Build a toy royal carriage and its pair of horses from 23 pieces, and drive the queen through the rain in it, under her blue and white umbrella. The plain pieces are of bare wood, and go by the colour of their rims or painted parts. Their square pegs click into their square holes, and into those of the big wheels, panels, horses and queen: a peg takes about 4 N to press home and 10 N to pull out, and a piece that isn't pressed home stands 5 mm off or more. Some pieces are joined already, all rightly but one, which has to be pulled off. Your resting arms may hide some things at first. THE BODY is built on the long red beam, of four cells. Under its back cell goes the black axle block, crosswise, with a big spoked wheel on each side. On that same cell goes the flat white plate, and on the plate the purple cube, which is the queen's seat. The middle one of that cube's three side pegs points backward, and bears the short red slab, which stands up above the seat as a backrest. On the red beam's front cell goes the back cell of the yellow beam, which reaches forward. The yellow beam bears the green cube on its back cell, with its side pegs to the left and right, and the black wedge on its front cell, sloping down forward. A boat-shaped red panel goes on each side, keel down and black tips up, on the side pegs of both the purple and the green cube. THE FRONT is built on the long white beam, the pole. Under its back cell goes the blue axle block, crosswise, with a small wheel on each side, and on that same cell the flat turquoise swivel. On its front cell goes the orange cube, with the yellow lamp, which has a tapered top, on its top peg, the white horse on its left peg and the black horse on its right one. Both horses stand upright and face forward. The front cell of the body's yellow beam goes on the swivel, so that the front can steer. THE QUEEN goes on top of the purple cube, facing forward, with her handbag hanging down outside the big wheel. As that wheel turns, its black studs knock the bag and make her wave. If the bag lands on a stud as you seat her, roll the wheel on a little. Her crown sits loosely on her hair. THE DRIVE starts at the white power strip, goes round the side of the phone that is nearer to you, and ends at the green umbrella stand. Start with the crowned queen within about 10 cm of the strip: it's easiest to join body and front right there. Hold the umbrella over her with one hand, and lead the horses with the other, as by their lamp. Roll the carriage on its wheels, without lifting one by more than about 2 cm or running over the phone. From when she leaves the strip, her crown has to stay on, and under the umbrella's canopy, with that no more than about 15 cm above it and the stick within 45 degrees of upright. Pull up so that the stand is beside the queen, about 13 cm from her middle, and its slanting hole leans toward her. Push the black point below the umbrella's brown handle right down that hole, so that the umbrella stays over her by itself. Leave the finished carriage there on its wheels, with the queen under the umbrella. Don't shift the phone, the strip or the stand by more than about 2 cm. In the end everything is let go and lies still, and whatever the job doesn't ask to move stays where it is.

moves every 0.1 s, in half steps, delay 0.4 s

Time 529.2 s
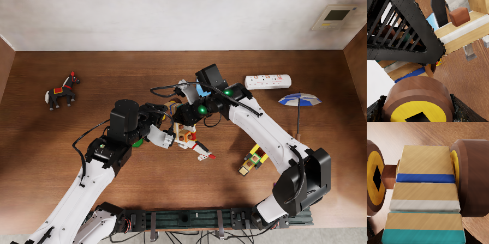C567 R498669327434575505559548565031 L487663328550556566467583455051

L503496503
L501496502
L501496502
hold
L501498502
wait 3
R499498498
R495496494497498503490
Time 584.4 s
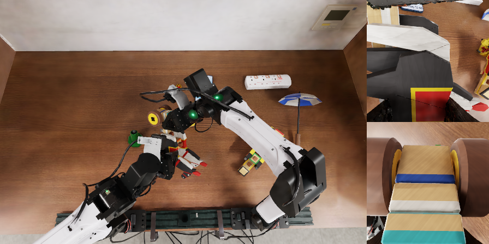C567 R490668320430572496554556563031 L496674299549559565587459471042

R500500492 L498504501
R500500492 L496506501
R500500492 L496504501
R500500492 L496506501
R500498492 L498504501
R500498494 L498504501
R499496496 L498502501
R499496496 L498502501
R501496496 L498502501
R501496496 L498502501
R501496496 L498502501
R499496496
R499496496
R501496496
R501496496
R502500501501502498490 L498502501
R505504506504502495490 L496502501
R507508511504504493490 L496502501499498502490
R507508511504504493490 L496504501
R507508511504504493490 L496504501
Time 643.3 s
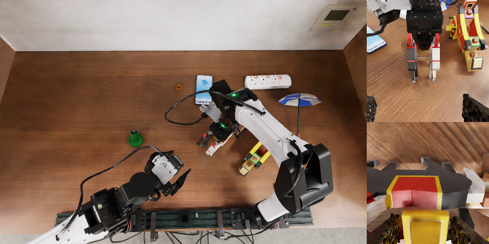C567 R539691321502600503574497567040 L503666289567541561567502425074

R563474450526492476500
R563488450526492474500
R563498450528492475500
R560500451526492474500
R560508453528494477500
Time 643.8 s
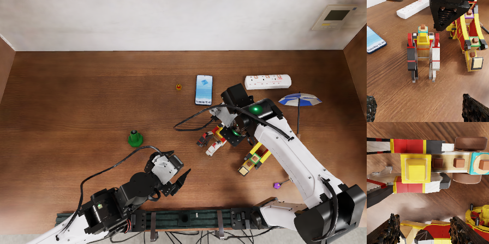C567 R547678315505598521572483567040 L503666289567541561567502425074

R554516460525496478500
R549518460523496480500
R536510475518496482500
R530510482514498487500
R523510486512500489500
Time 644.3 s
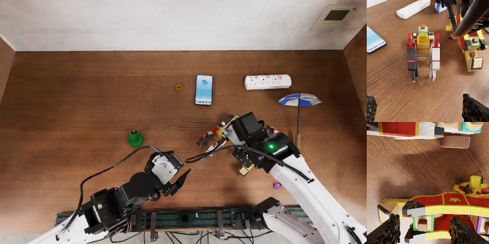C567 R558680303516592536567463565040 L503666289567541561567502425074

R519512485509498490500
R516508488509500492500
R515504492507500496500
R511504499507502498500
R509506505507502498500
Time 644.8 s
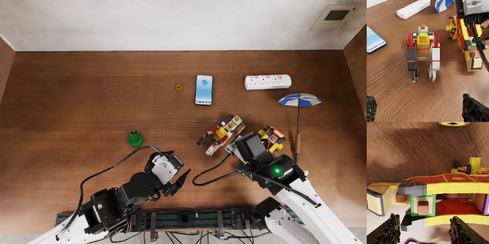C567 R564685297522587543562453563040 L503666289567541561567502425074

R511510505
R511510505
R512504503
R510498503
R508496502
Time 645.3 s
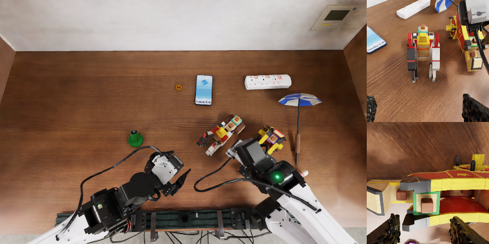C567 R565688296523586545561451562040 L503666289567541561567502425074

R506496502
R506496502
R506496502
R506496502
R506496502
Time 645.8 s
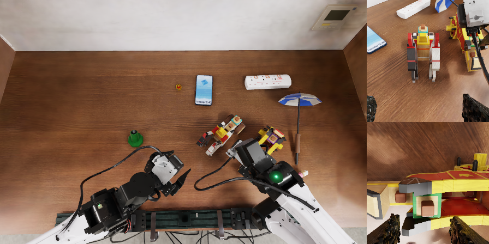C567 R566689296523586546561451562040 L503666289567541561567502425074

R506496502
R506496502
R504498501
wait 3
R502498501500500500523
R502498501500500500523
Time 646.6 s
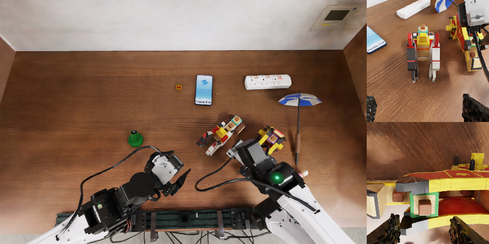C567 R566689297524585547561449561040 L503666289567541561567502425074

R500500500500500500511
hold
hold
hold
R505514504492502500500
R510526509486504498500
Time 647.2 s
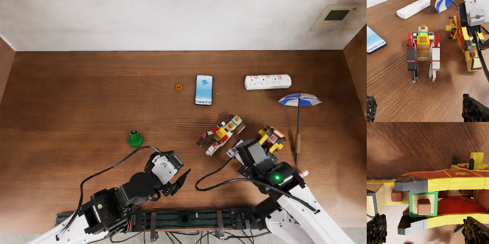C567 R567689297524585547561449561062 L503666289567541561567502425074

R510532507484504499500
R504536501482502499500
R500530500483500501500
R500524500485500502500
R500522500487500502500
R498516499489500503500
R498516499489500503500
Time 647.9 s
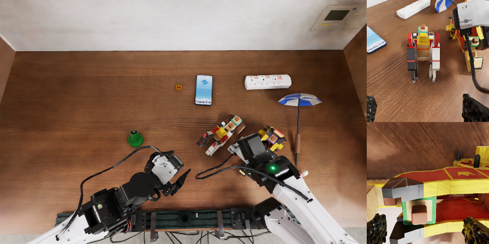C567 R569693299528587540562452562062 L503666289567541561567502425074

R498518501489500503500
R497516503491500503500
R496512501493500504500
R494506500494498505500
R492504500
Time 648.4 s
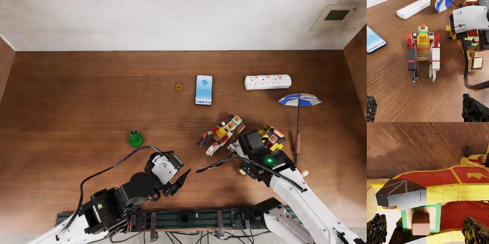C567 R571696299530589534563455563062 L503666289567541561567502425074

R492504500
R494504500
R494502500
R494504498
R494504498
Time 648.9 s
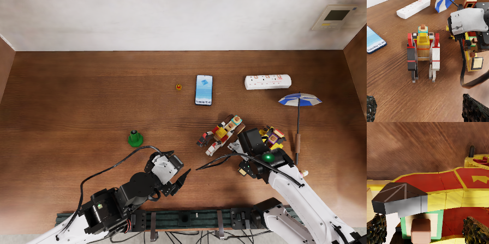C567 R571697299530590531563457564062 L503666289567541561567502425074

R494504498
R494502498
R494502500
R494502500
R494502500
R496502501
R496500501
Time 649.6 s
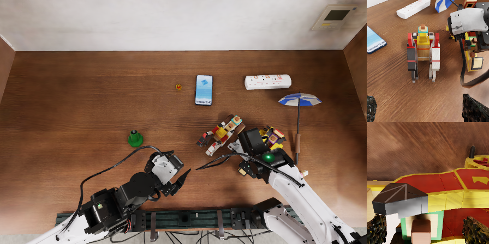C567 R571697299529590531563457565062 L503666289567541561567502425074

R496500501
R494500500
R494500500
R494500500
R494500500
R494500500
R496498501
R495498503
R497496503
R497496503
R497494503
R497494503
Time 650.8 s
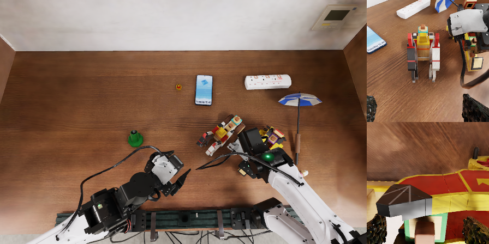C567 R570698299529591530563458565062 L503666289567541561567502425074

R499494504
R499494504
R499494504
R497494503
R497494503504498501500
R494492505506498502500
R496492505506498502500
R497494503506498502500
R497494503
R497496503
R498496501
R498496501
R498498501
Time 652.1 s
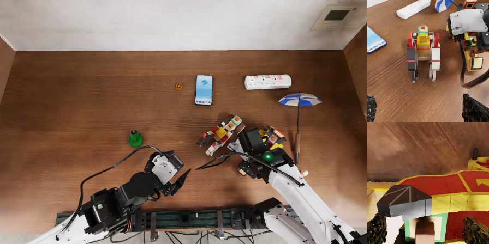C567 R570698299528591531563458565062 L503666289567541561567502425074

R498498501
R498498501
R498498501
R498498501
hold
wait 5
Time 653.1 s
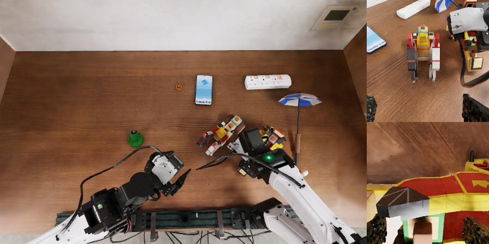C567 R570697300527591532563458565062 L503666289567541561567502425074

hold
R500500500500500500460
R500500500500500500460
R500500500500502500460
R500498500500502500470
R500498500500502500470
R500498500500500500470
hold
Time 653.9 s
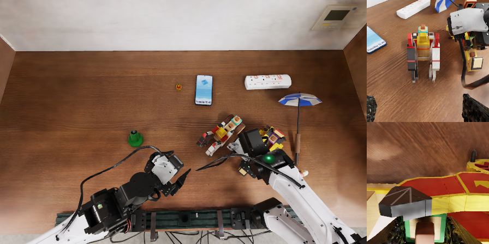C567 R570698300527591532563458565031 L503666289567541561567502425074

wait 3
R500480500510498501490
R500462500518494501490
R499436516520494502490
R501418534517496499490
R496404555508500500490
R491392579507502504490
R490398591502504507490
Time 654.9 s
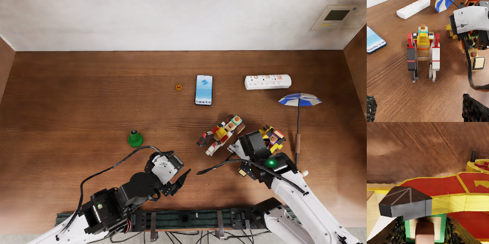C567 R569695298524590536563457565031 L503666289567541561567502425074

R492408591498504508490
R493422594495504509490
R495430594495504511490
R496446576497502510490
R500456579499502510490
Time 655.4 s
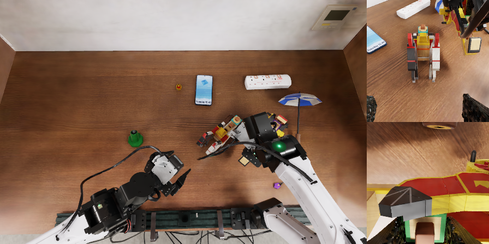C567 R567681308521592534563460567031 L503666289567541561567502425074

R500460584496502513490
R504464578497504510490
R505472581497504512490
R508478586495504515490
R509480582498504514490
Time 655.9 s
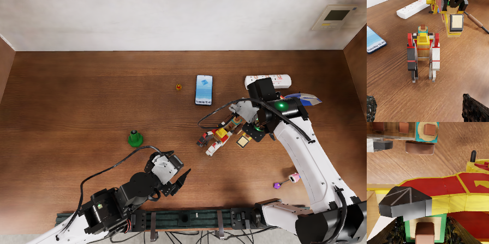C567 R565672322516596525567471569031 L503666289567541561567502425074

R511490574499504512490
R510494565499502512490
R514496567500504513490
R514496552501502511490
R511498541503502509490
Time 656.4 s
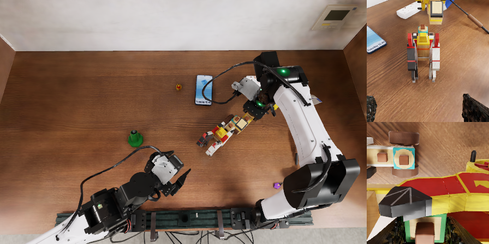C567 R565671336508598516570483569031 L503666289567541561567502425074

R509498534504502507490
R509500534505502506490
R511500534505502506490
R512494531505502504490
R510494528508502502490
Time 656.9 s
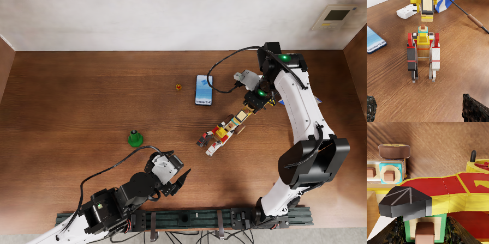C567 R567674344503599511572490569031 L503666289567541561567502425074

R510496524510502501490
R508500521510502501490
R509504513
R509502505
R510496507
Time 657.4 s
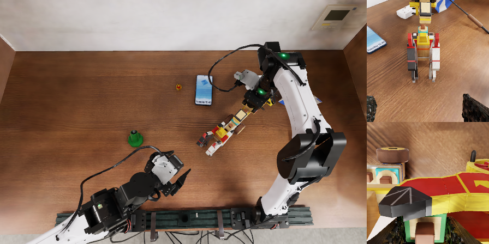C567 R567677347501600510572493569031 L503666289567541561567502425074

R510494507
R510494507
R510494507
R510494507
R510494507
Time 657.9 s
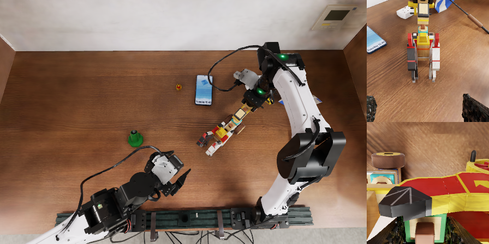C567 R567678348501599512572492569031 L503666289567541561567502425074

R508494507
R507494506
R507494506
R507494506
R507494506
R505494506
R503494505
R501494504
R501494502
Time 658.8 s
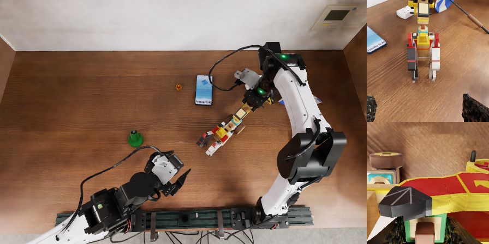C567 R567678348501599512573491568031 L503666289567541561567502425074

R501494502
R501496502
R499496502
R499496502
R499496502
R500496500
R500496500
R499496502
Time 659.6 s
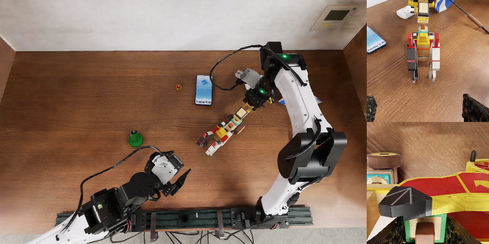C567 R568678349500599513573491568031 L503666289567541561567502425074

R499502502498500499490
R499508502496502501490
R499510502
R499516504
R499520504494502500490
R499520502494502500490
R499520502494502500490
R499518502494502500490
R499516502
R499514502
R499510502
R499508502
